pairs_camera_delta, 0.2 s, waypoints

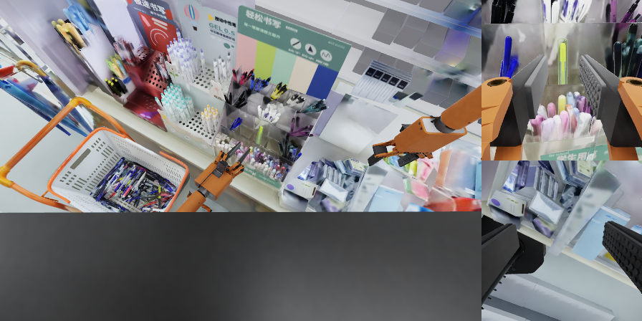R 388 6 618, -2 39 92, 100 2 1, 72. L 6 -37 772, 59 -67 44, 80 54 -25, 31. Base. Camera 908, 1 -42 -91

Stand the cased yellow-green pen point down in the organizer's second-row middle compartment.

done
